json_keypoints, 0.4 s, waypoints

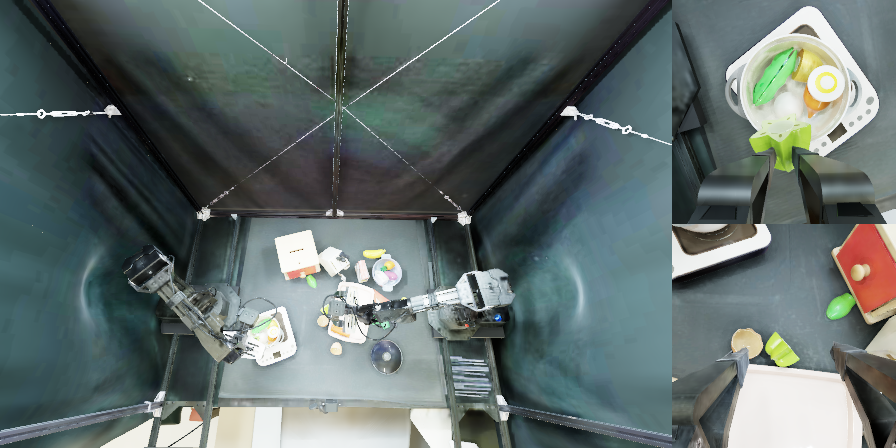R -6 4 143, 20 68 -71, 98 -9 18, 62. L -128 278 153, 20 -9 -98, -29 -96 3, 12. Camera -206 11 1261, 43 -1 -90, 1 -100 2
{"right": {"points": [-29.7, -77.9, 228.0, -46.5, 7.6, 135.8, 34.2, -0.2, 150.8]}, "left": {"points": [-151.7, 289.1, 269.6, -132.4, 262.9, 153.1, -123.1, 293.1, 152.1]}}

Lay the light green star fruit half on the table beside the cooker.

{"right": {"points": [-29.7, -77.9, 228.0, -46.6, 7.7, 135.9, 34.1, -0.1, 150.8]}, "left": {"points": [-158.8, 358.5, 245.8, -139.3, 334.5, 129.0, -128.5, 358.7, 128.9]}}
